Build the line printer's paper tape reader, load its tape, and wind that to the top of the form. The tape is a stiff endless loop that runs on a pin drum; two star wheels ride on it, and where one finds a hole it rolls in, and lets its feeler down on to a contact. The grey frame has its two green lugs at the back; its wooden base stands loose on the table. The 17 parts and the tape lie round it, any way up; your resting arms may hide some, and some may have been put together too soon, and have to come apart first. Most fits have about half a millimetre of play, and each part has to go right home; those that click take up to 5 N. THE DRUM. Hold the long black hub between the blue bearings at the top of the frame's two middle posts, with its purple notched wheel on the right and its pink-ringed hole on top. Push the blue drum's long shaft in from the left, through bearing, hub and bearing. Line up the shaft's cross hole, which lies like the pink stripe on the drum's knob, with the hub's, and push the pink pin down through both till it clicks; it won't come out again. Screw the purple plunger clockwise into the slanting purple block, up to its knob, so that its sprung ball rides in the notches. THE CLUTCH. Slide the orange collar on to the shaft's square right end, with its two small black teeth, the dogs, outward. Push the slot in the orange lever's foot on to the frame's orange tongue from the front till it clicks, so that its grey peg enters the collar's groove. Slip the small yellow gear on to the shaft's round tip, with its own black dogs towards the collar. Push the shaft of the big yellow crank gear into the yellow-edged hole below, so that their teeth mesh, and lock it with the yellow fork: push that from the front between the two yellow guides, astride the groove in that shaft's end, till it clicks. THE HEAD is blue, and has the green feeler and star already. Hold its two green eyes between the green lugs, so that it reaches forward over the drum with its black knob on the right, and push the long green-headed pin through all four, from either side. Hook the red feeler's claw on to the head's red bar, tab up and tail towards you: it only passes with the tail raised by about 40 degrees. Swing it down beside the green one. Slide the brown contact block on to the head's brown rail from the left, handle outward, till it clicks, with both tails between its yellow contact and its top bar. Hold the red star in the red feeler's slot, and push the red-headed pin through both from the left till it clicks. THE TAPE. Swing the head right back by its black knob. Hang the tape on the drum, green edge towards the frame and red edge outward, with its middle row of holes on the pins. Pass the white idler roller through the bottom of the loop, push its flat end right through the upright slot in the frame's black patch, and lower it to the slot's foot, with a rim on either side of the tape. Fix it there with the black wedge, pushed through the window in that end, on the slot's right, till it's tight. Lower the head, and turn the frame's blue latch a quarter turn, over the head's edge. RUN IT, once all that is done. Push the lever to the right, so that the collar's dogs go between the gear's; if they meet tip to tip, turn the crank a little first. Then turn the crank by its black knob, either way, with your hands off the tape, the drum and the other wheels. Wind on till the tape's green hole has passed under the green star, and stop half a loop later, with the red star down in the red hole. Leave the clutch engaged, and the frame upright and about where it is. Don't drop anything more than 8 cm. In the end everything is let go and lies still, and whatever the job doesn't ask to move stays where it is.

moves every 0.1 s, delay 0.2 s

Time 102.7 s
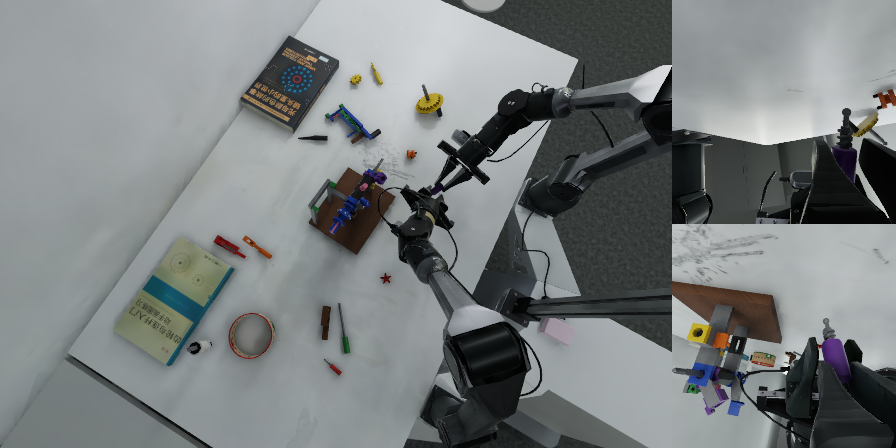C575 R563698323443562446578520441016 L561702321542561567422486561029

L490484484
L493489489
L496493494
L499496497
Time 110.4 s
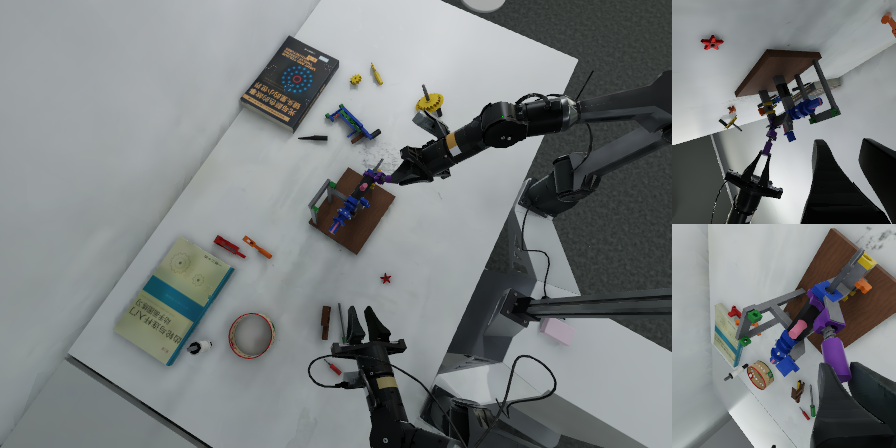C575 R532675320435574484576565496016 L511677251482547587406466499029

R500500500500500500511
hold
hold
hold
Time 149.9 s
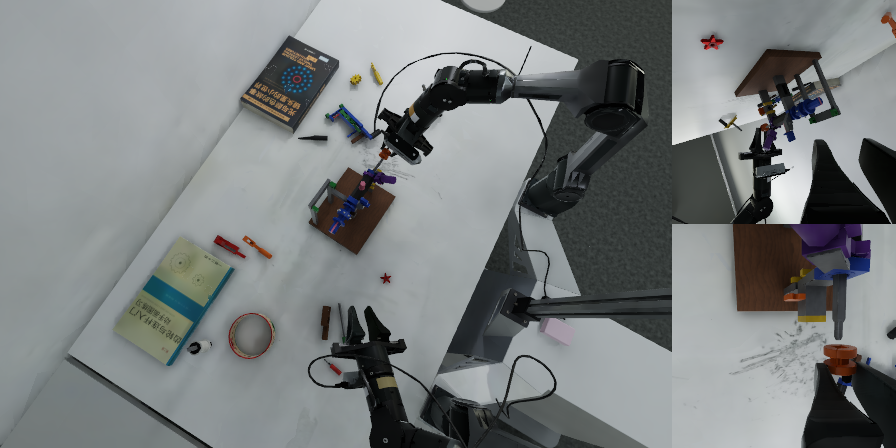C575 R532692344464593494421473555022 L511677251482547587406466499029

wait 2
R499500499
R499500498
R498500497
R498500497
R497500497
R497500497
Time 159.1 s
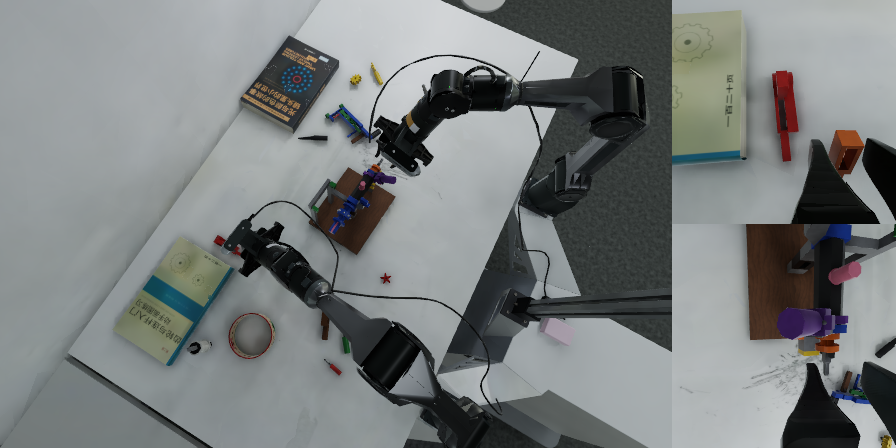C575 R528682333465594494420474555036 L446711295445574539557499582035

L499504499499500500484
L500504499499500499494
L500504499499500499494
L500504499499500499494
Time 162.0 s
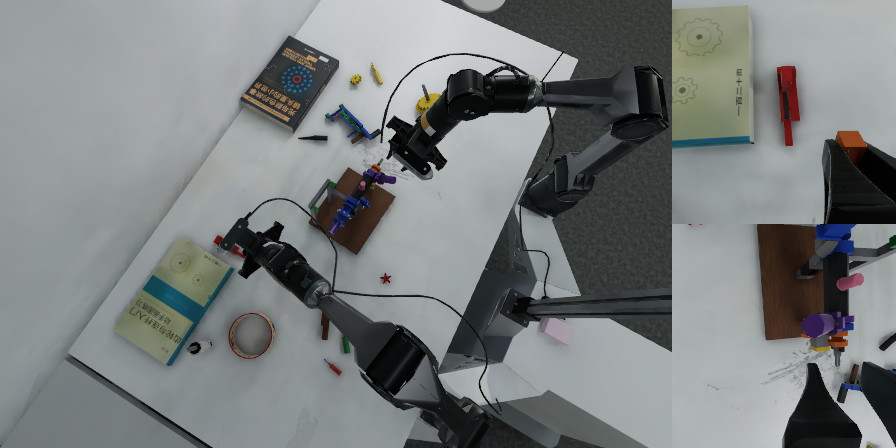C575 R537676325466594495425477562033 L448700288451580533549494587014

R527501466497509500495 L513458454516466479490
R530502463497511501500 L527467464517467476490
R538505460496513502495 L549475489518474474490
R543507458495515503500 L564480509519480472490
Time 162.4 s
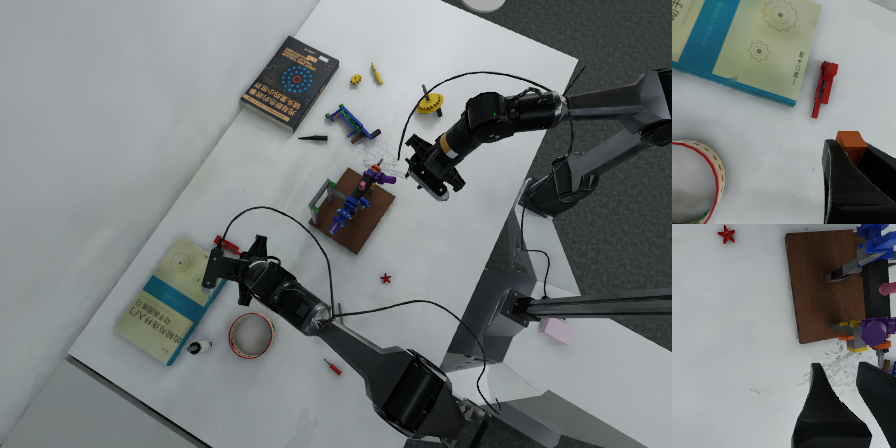C575 R547677314469595496432481570027 L453689273461588527510475596014

R544510462494514503500 L572483524518487473490
R542513467493514504500 L575484533517492475490
R530517475494511504500 L575483536515496477490
R519520481495508504500 L574482536513498478490
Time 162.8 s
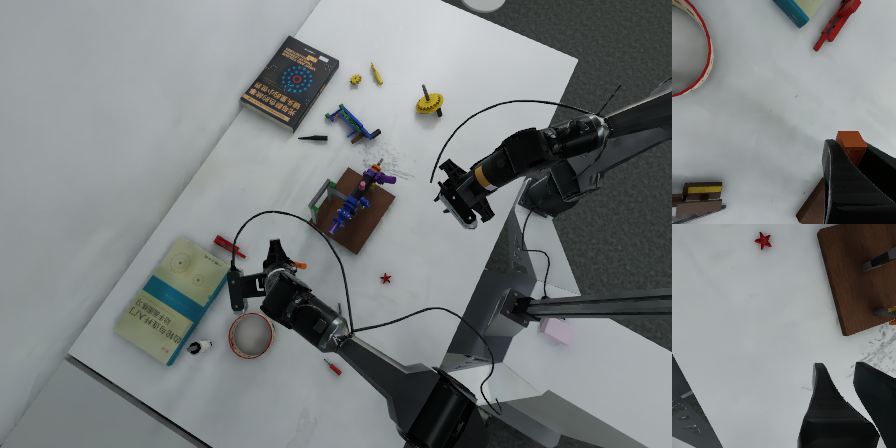C575 R563682302467594496444484581025 L477687278487592536484462591014

R505518488497504504500 L574482534512500479490
R497515492498502503500 L575482533512501479490
R494507495498500503500 L576483530511501478490
R495503496 L577483528510501478490
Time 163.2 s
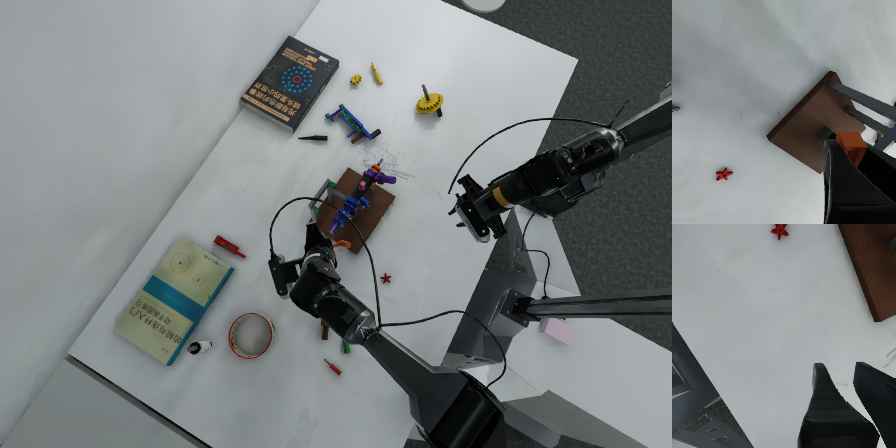C575 R566687299464593496449485585025 L502684288511588545473459587014

R496503497 L577486525508500477490
R497502497 L578490524507500476490
R497502497 L573500521504499478490
R498502496 L568509519502498480490
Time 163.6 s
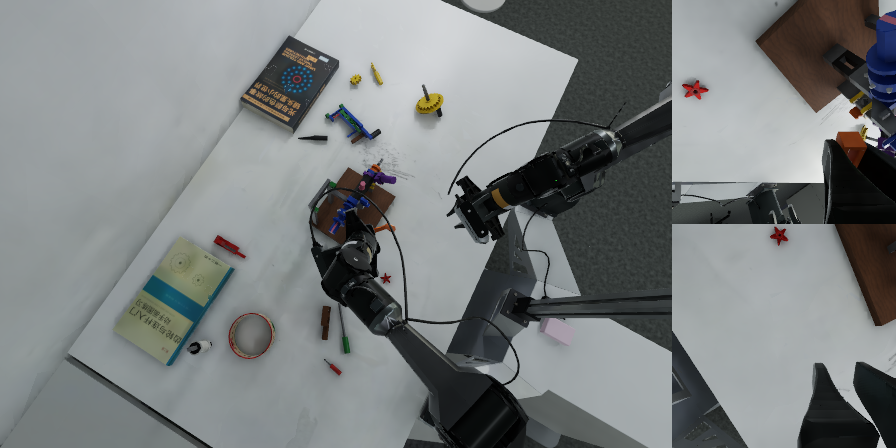C575 R566688299463593495449485585025 L528684295535580550462463585014

R498502497 L554521516499496485490
R499501498 L543530515497495489490
L531538512495493493490
L526544509494493495490
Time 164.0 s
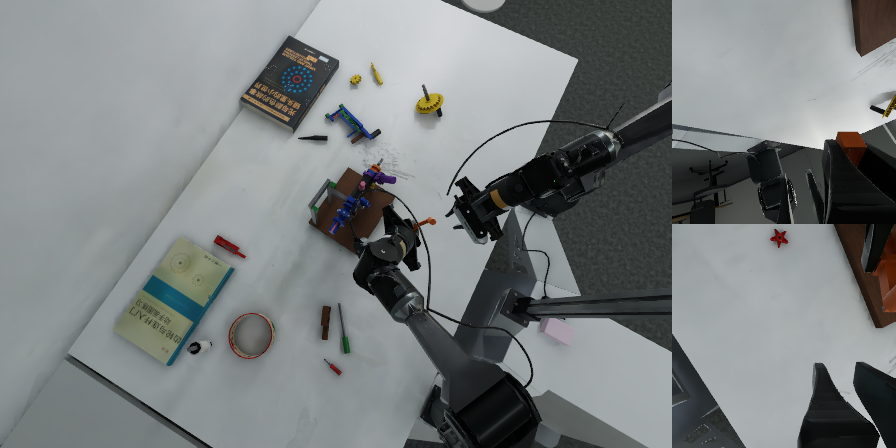C575 R565688298463593495449485585025 L548692297550573546456476586014

L519539506495493498490
L514533504495494500490
L508522504497496502490
L504516505499497502490
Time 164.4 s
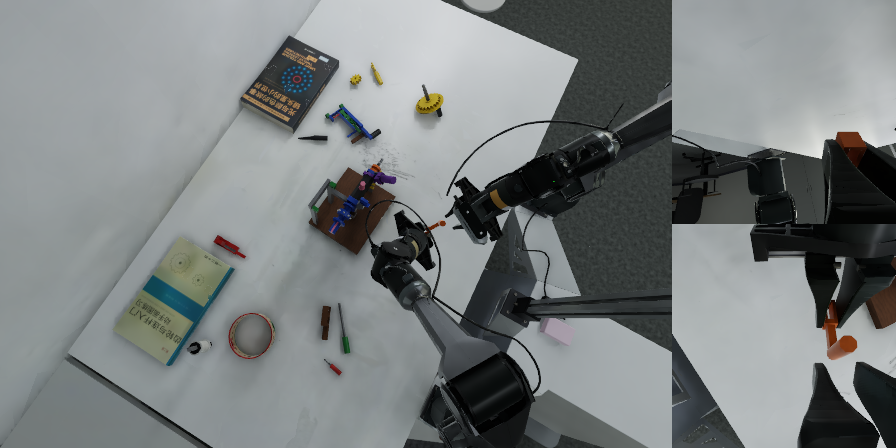C575 R565688298463593495449485585025 L555704297551575543450485585014

L500508505501497502490
L498502506501497502490
L497499506502498503490
L496498506502499503490
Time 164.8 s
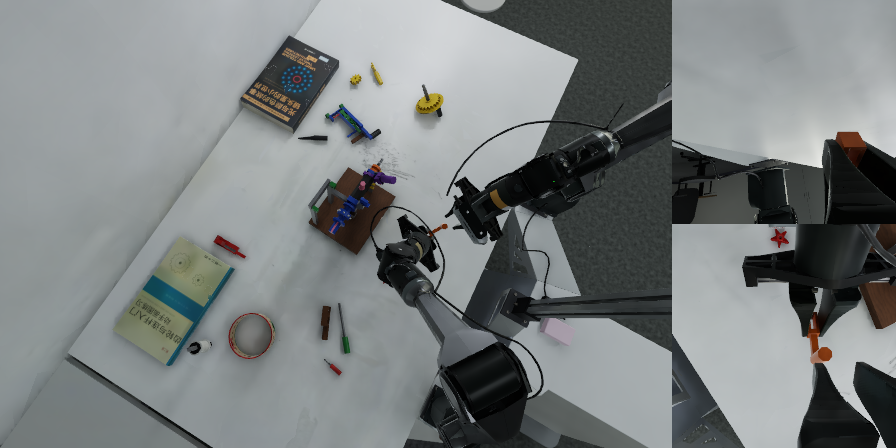C575 R565688298463593495449485585025 L558709296551576541449488585014

L496498506502499503490
L496498506502498503490
L496498506502499503490
L497498504
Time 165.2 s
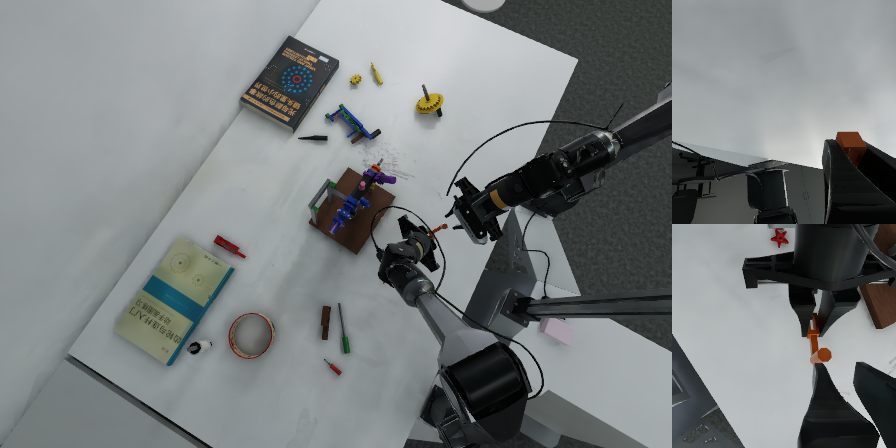C575 R565688298463593495449485585025 L557709297550576542448487585014

L499497503
L499497502
L499497502
L499498501
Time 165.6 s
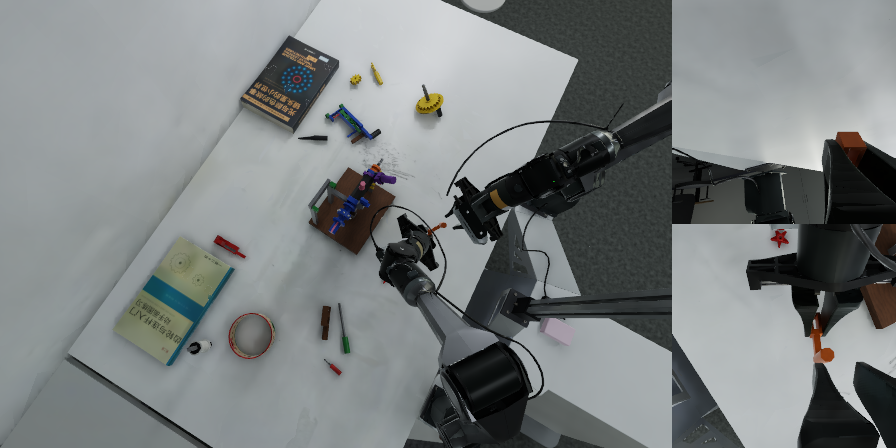C575 R565688298463593495449485585025 L557709298548576543448486584014

hold
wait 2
R498508500501500499500
R496514500502500498500
R496513500
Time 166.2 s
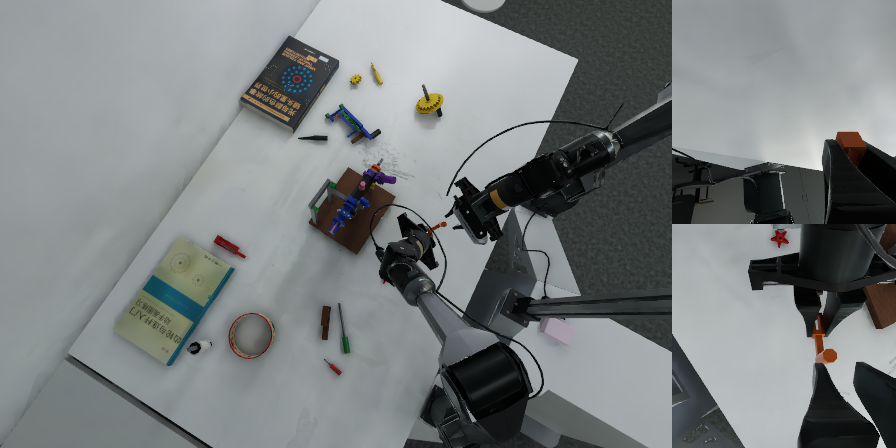C575 R565688298463593495449485585025 L557709298548576543448485584014

R495512500
R495511500
R495510501
R495509502
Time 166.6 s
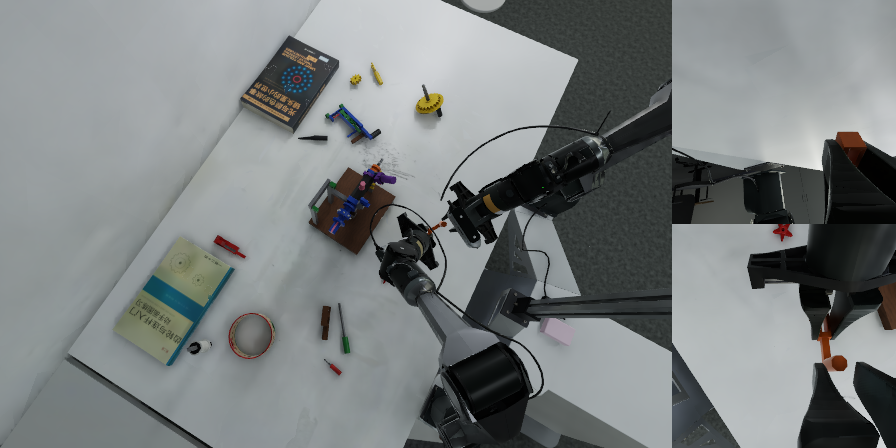C575 R564693297465594495448485584025 L557708298548576543448485584014

R496507502
R496507502
R496508503
R496507503
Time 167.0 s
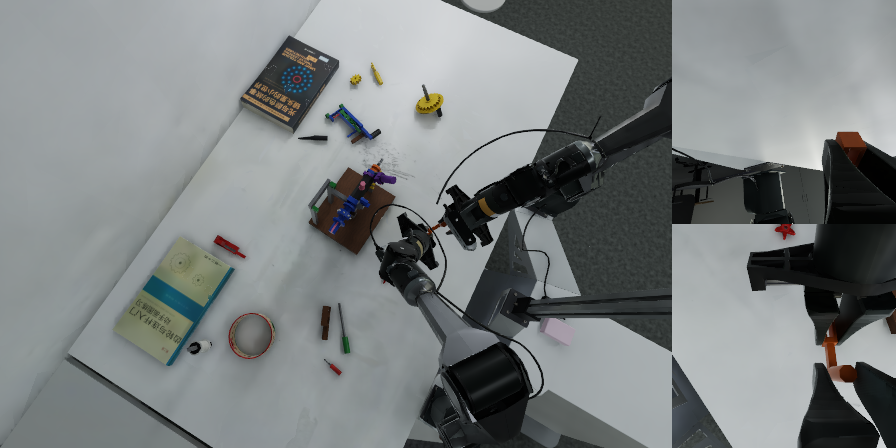C575 R563696297465594495448485584025 L557708298548576543448485584014

R496505503
R498503503
R498501503501501500475
R499501503501501500475
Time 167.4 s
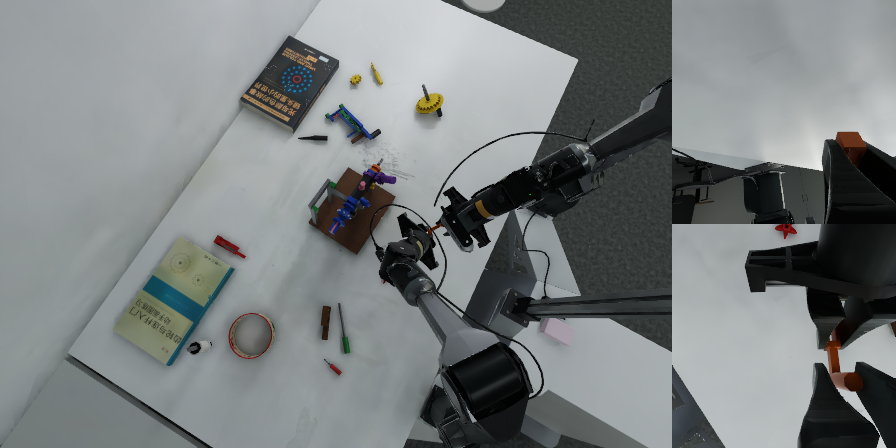C575 R562697297465594495448485584019 L557709298548576543449485585014

R500501501500501500488
R500501501500501499488
R500501501500501500488
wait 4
L501500501500499499514
L500500500500499499513
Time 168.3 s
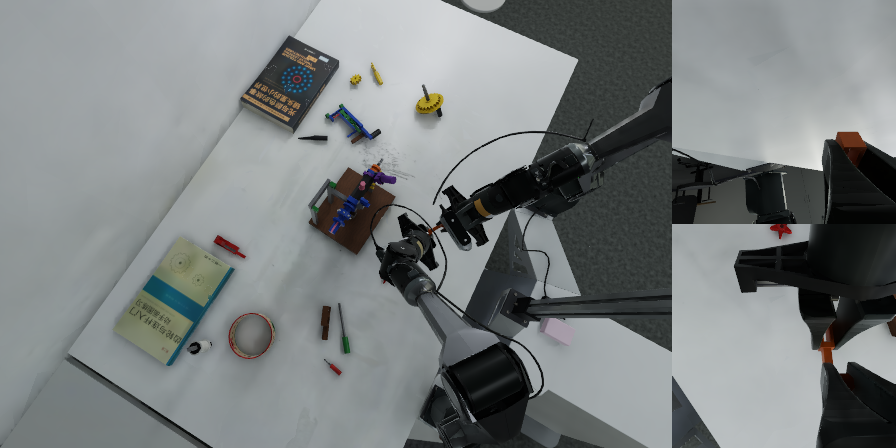C575 R562697298465593496449484584012 L557709298548577542449485585015

L500500500500499499511
hold
R499498500
R499498500
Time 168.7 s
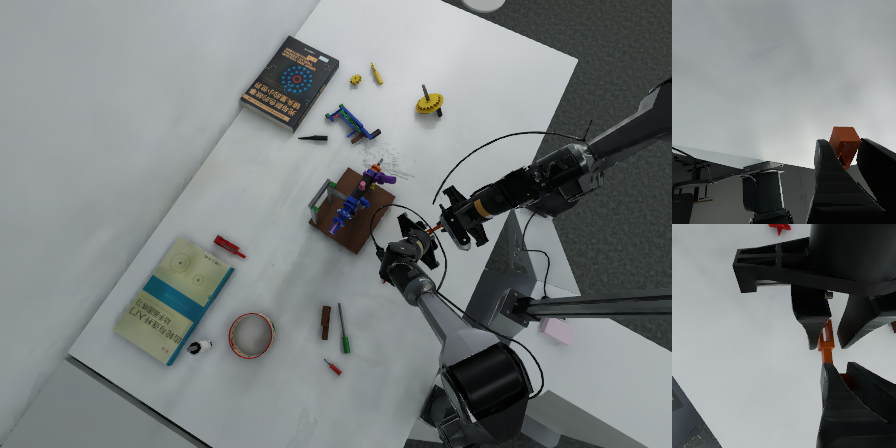C575 R562698298466594496449485585012 L557708298549576543448486584026

R499498500 L499498497
R499498500 L497495495500501501500
R499498500 L494490492
R499498500 L492488489
L492487486
L492486486498502500500
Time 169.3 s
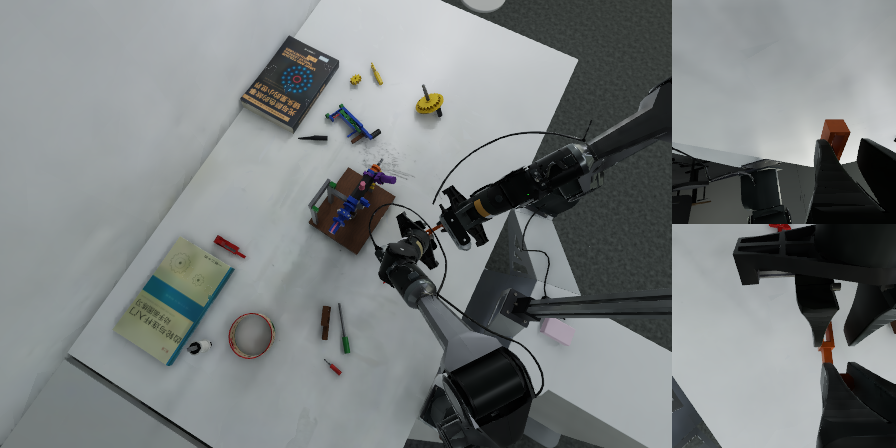C575 R562698298465594496449485585012 L555705298547576545447484583026

L495491489498502499500
L499496492498502499500
L501499495
L502500496
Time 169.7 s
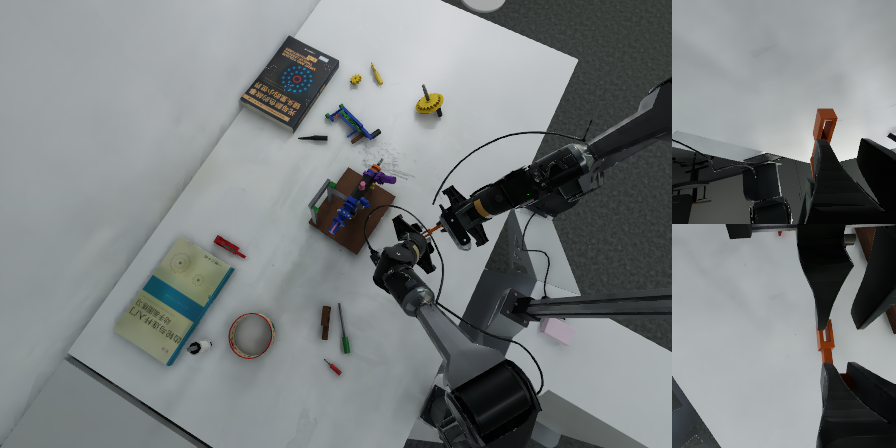C575 R562698298465594496449485585012 L552702295548576545447484583026

L501500496
L501501496
L501501497
hold
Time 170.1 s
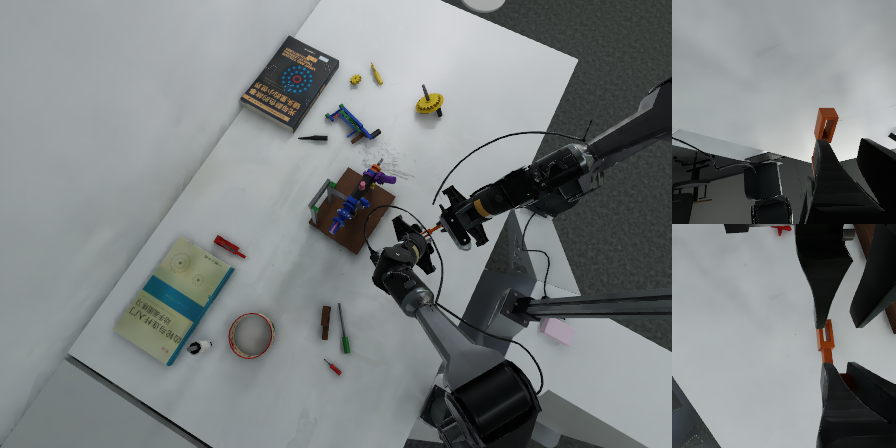C575 R562698298465594496449485585012 L553702294548576543448485584026

hold
hold
hold
hold
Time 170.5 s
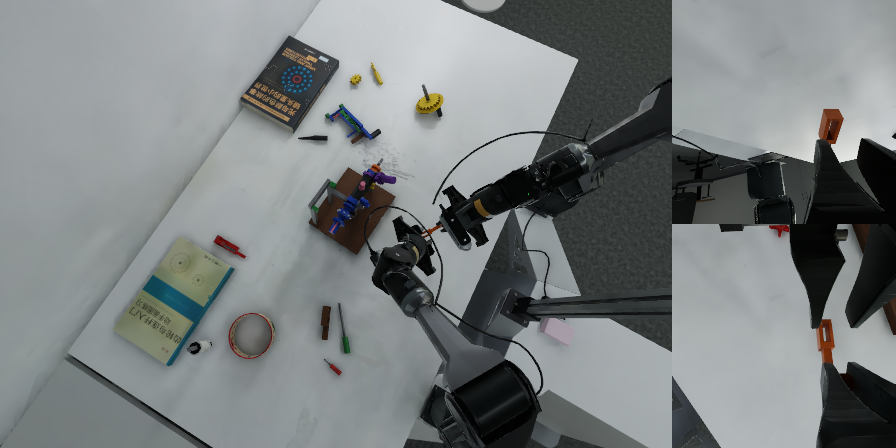C575 R562698298465594496449485585012 L553702294549576543448485584026

R500501501502497500490 L495493497
R499501503504494501490 L491487493500499499500
R498502505508490501490 L481480486502495498500
R498503507510487501490 L473477481504491498500
R498503509514483501490 L462476472507484497500
R498505511517479500490 L456475465509479496500
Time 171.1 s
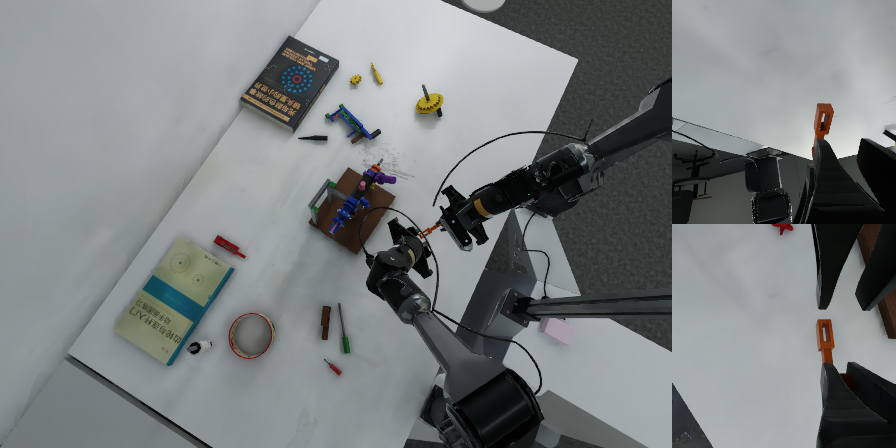C575 R561697299463593498443479579012 L547696291547575547444484581026

R497506514521474499490 L452474458512473496500
R496507516525470499490 L450473454514469496500
R495506516527468498490 L452474450516466498500
R495505517527468498490 L454475447517464500500
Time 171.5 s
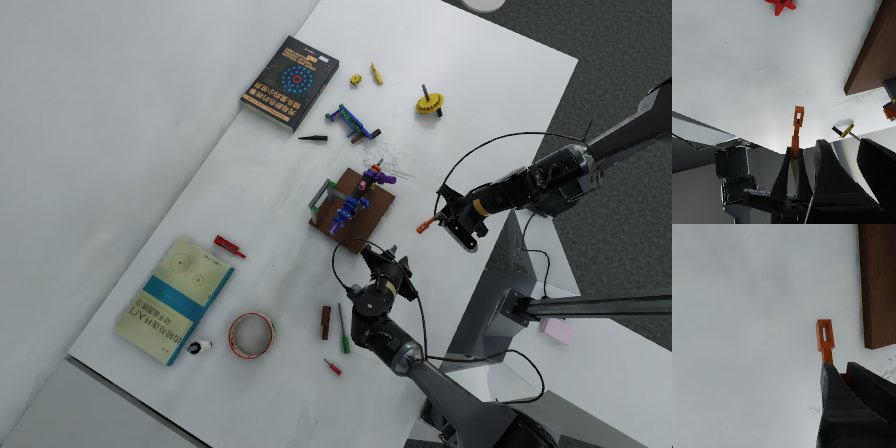C575 R560697303461592508423463552012 L528686275529566569420478555026

R494504516528468497490 L462478450516466503500
R493504516528468497490 L467482453515468504500
R491502516529468496490 L475487462512473504500
R490501516529468496490 L482490468510478504500
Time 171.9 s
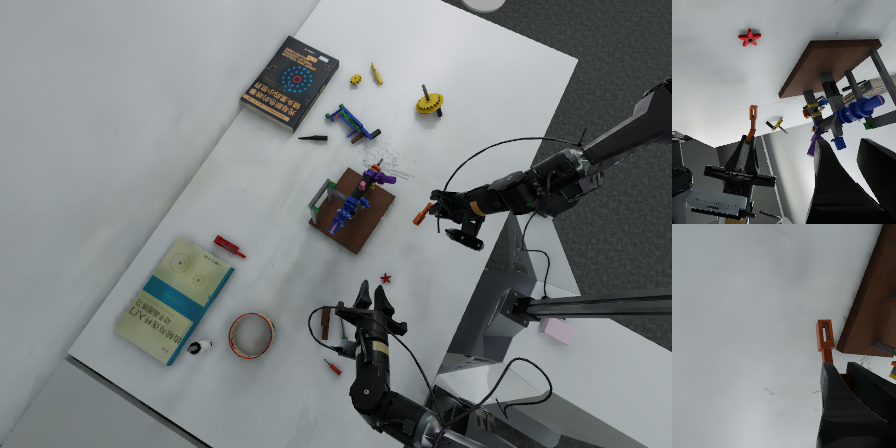C575 R558697307458589517412455515012 L515679259500555584407470520026

R489499515530468495490 L489494481507487503500
R489499515531468494490 L496497492504494502500
R487497514532468494490 L499498499502498501500
R486496514532469494490
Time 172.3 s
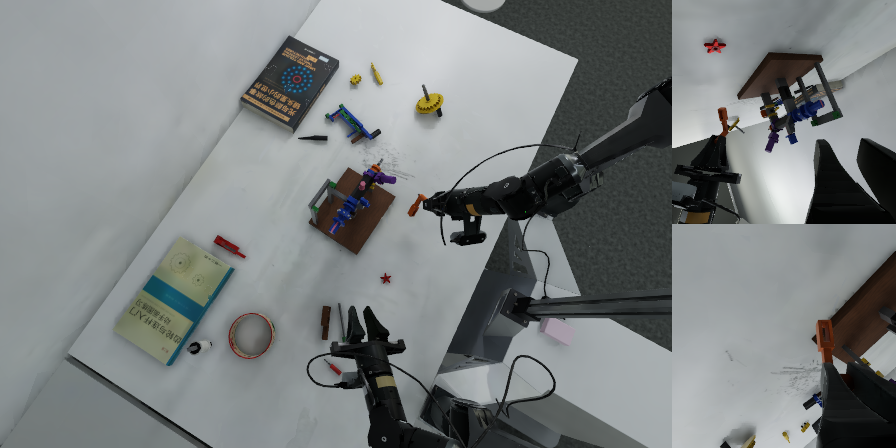C575 R554696312452583527414460470012 L510677251482548586406465500026

R484495513532470494490
R483495512531471494490
R481495513528475494490
R479496514525478494490
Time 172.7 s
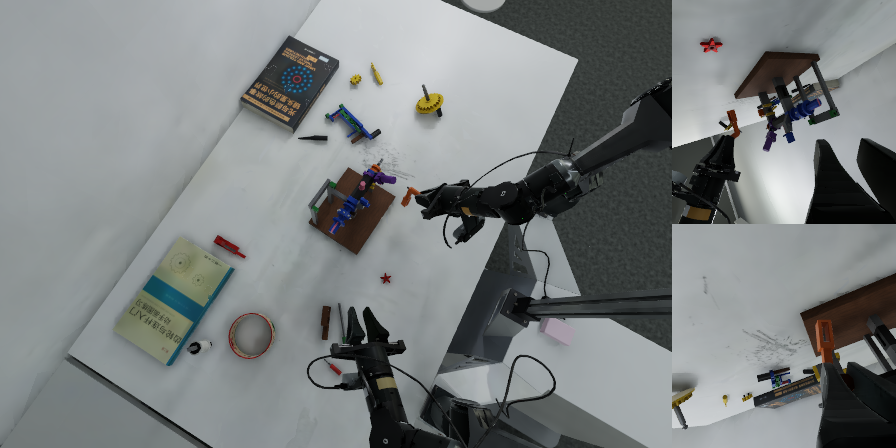C575 R548693316444575536432483429012 L510677251482547586406465499026

R479498515517487496490
R479501517510493497490
R482503515505497498490
R484505512503498498490
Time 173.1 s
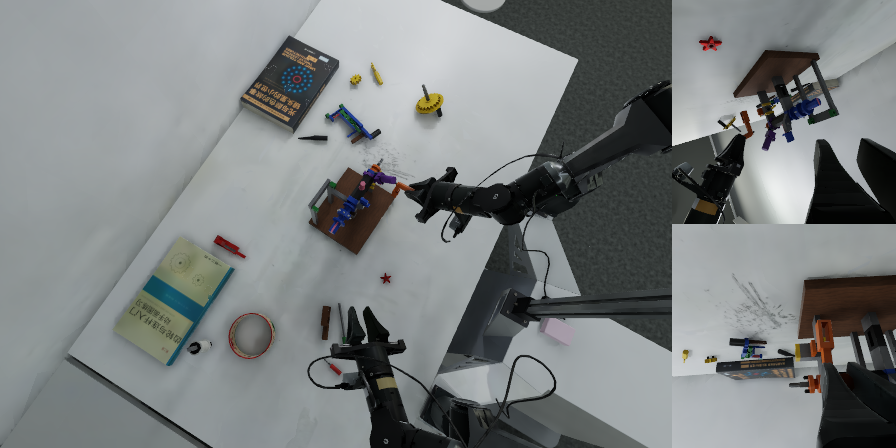C575 R541691321441570540443498418012 L510677251481547586406465499026

R490505507
R494506504
R498505502
R499506501
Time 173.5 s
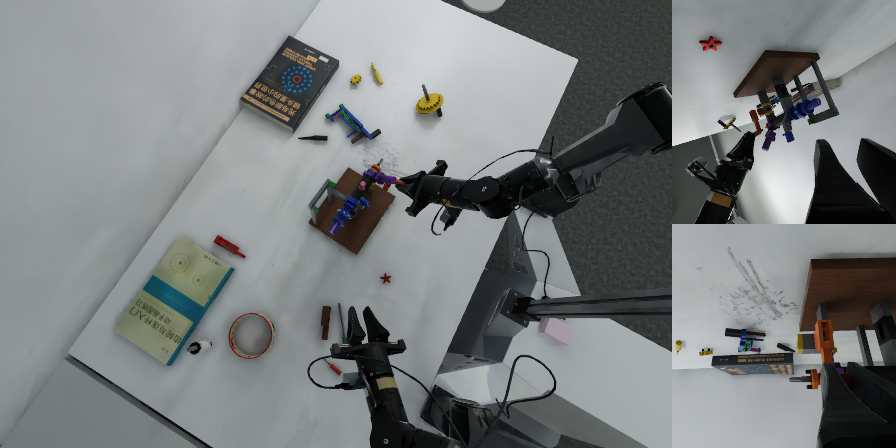C575 R538691323440570539444498417012 L510677251482547586406465499026

R499506501
R499506501
R499504501
R500502501
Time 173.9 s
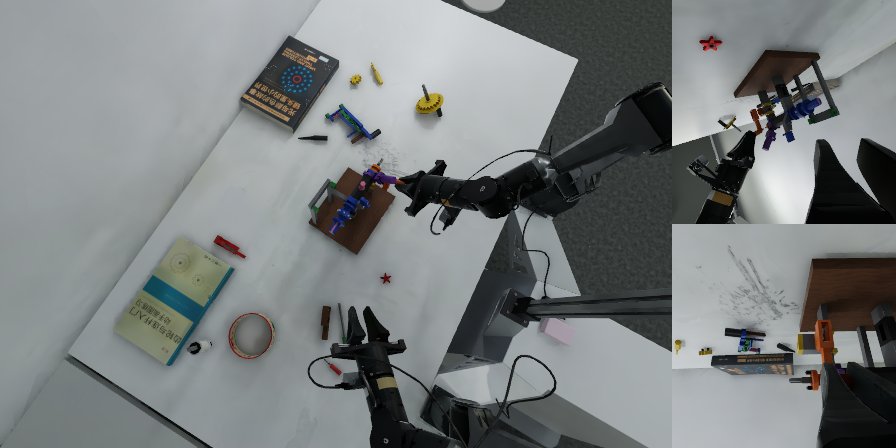C575 R538692323441570540444499417012 L510677251482547586406465499026

R500501500
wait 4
R499500501500500501490
R498500502
R498500502
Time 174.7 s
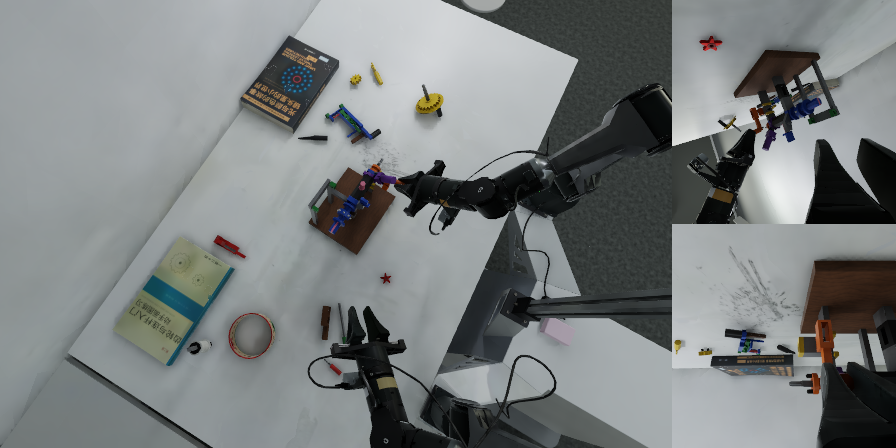C575 R538692323441570540444500417012 L510677251482547586406465499026

R498501503
R498500503500501501490
R497500503
R495500503
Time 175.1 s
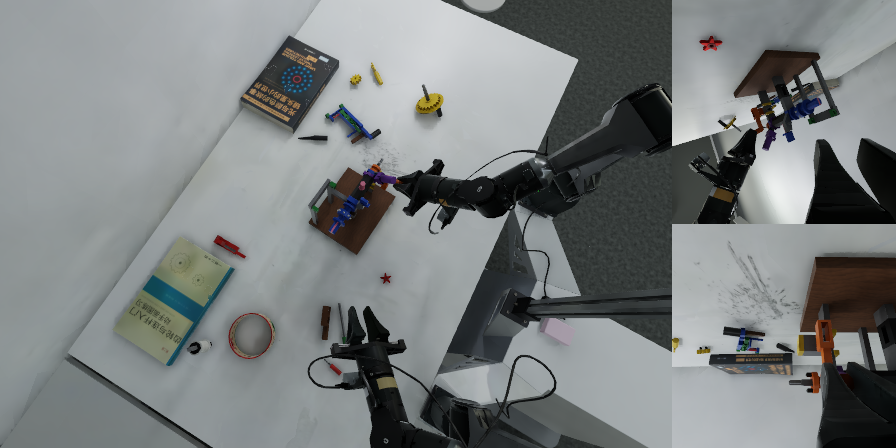C575 R537692324440570540445501417012 L510677251482547586406465499026

R494500504
R495499503
R495499503
R496500503
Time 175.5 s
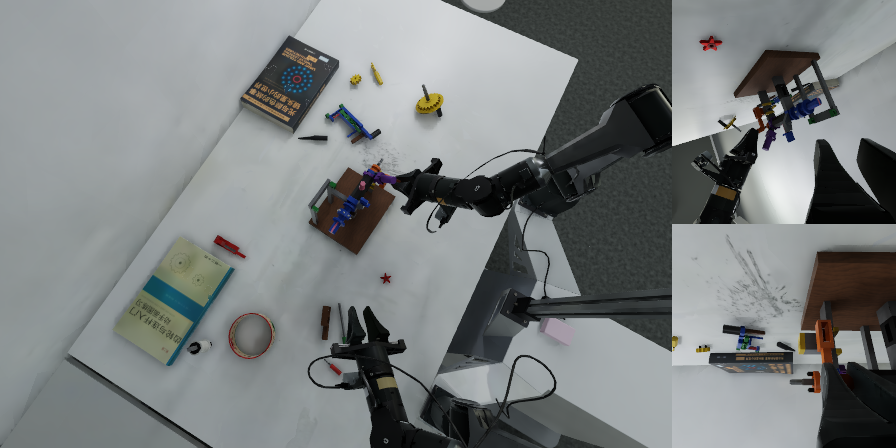C575 R535692325440569540444500417012 L510677251482547586406465499026

R496500503
R495500503
R495500504
R496500504
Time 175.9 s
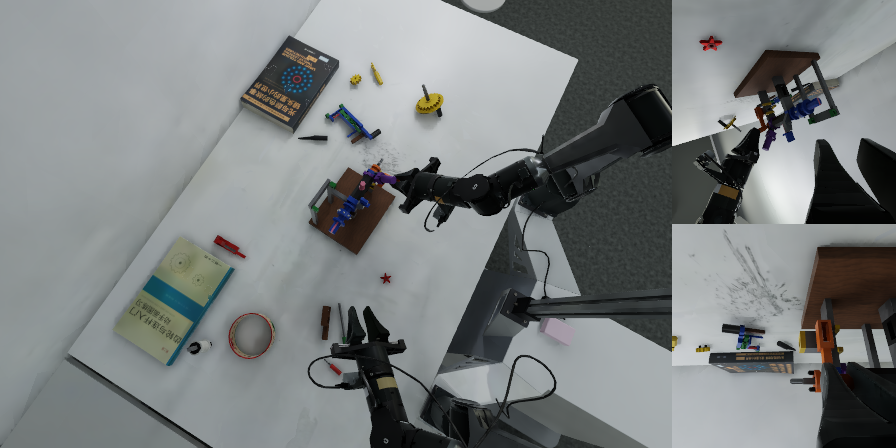C575 R534692325440569540444500417012 L510677251482547586406465499026

R496500504
R496499503
R496500503
R496500504
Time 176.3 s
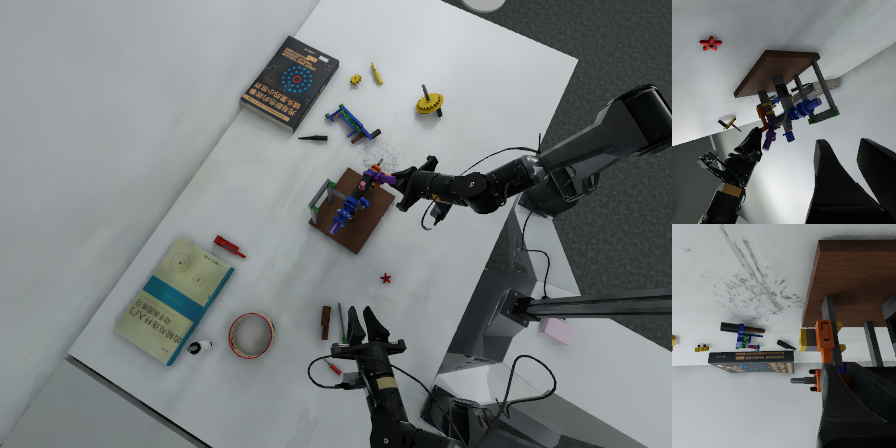C575 R533692326440569540444500417012 L510677251482547586406465499026

R495499504
R500500500
hold
hold
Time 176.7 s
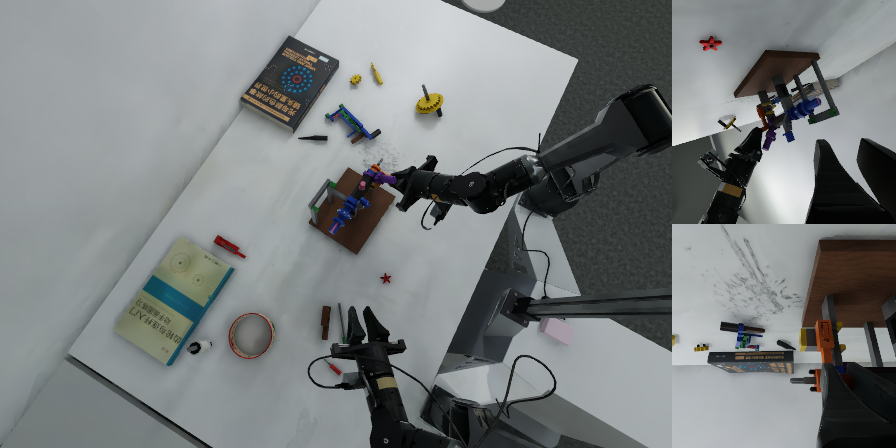C575 R533692326440569540444500417012 L510677251482547586406465499026

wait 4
R500499499
R500500499500499500514
R500499500500499500514
R500500500500499500511
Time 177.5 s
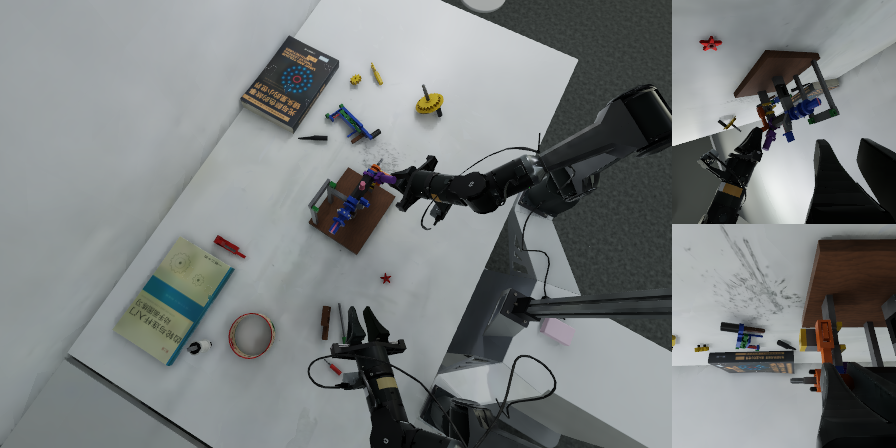C575 R533692326440569540444500417014 L510677251482547586406465499026

hold
hold
hold
R504497499
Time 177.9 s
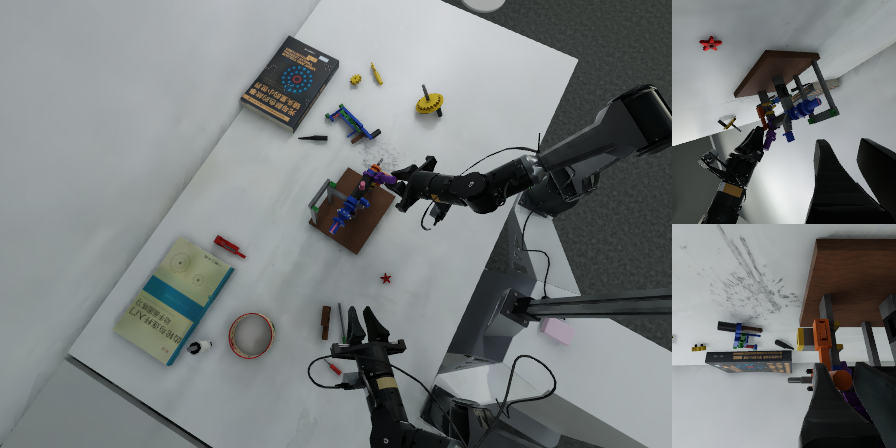C575 R533692325440569540445500417024 L510677251482547586406465499026

R507495498
R511490495
R515485493
R518483492
R520483492
R521482493
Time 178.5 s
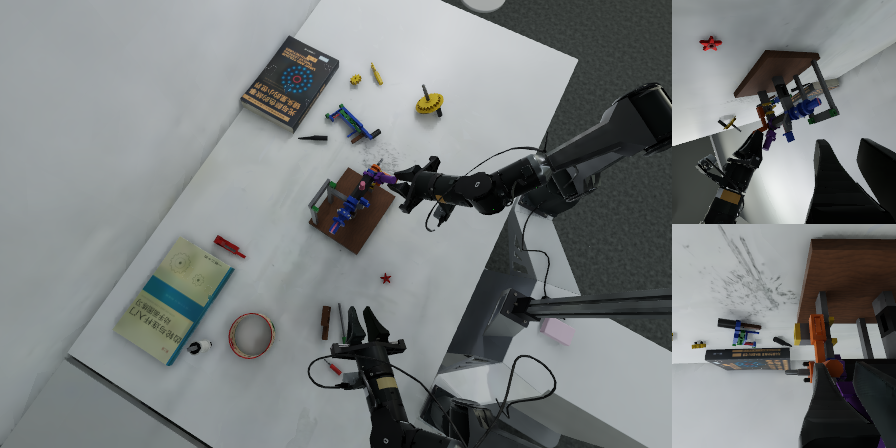C575 R536687323439569539445499416024 L510677251482547586406465499026

R522481492
R527478499494507500500
R532474506488511502500
R533479514479518504500
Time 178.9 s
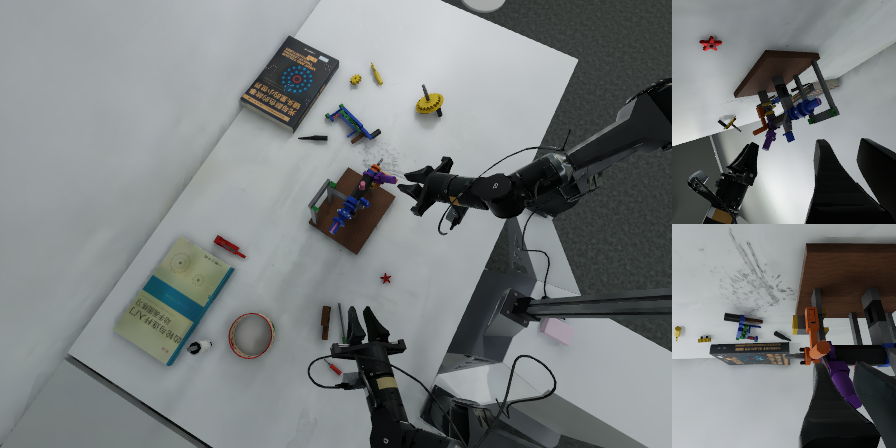C575 R540682320439569539444498417024 L510677251482547586406465499026

R533487519473521504500
R524504518468525501507
R516516513465526499507
R504522507463526500507
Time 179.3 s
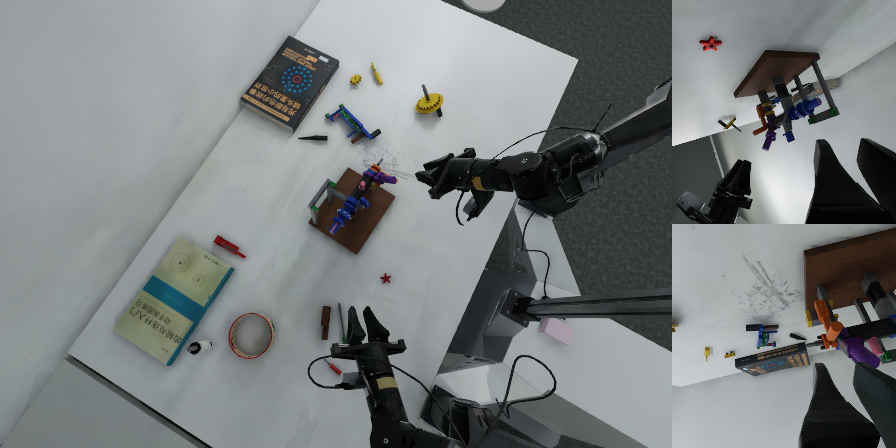C575 R550676326444575534429477434027 L510677251482547586406465499026

R496522505463527502500
R489520508464528504506
R484520510465529505500
R479516516466530507506
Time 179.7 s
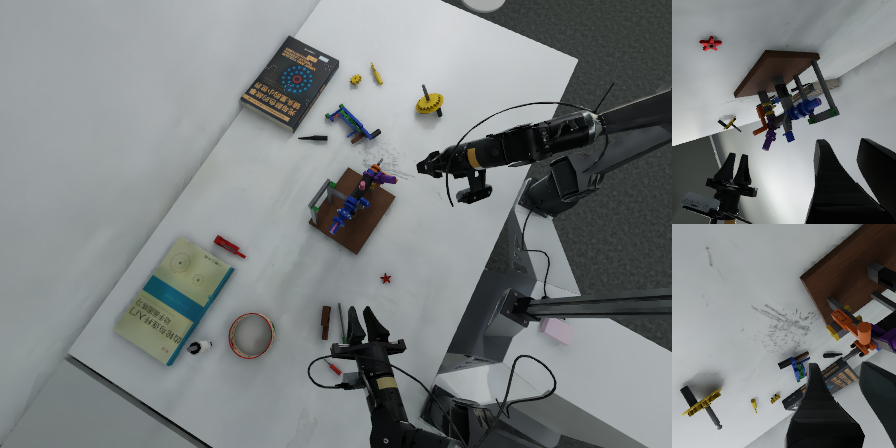C575 R550684330451586517413455478037 L510677251482547586406465499026

R475512521468531509500
R473508530470533511506
R472505537472534513500
R474503546475535514506
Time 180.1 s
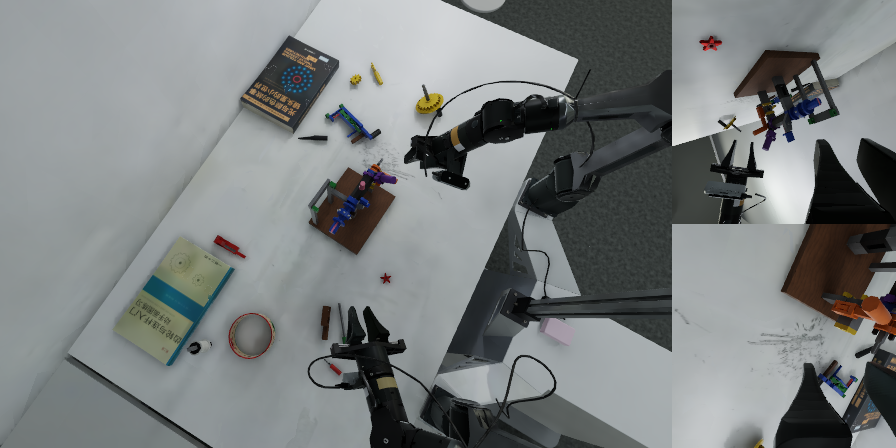C575 R544689337449586506416449520043 L510677251482547586406465499026

R475502552477536514500
R480502559478537514505
R483502564479538514500
R489504569481539515506
